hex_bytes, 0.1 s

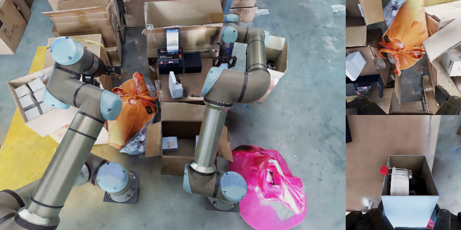R 318 974 851, 3 93 -36, 100 0 7, 66. L -269 671 573, 4 87 49, -100 1 7, 88. Camera 1403, 1 87 49, 100 -1 0

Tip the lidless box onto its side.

82F7FD81A801758800433800800800800800800000
